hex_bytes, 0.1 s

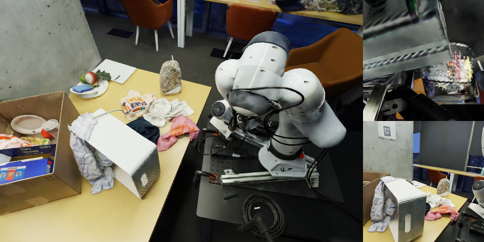R 332 915 724, 49 75 45, -64 -4 77, 89. Camera 980, 0 79 61, 100 0 0

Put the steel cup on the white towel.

8008008008078077F9010
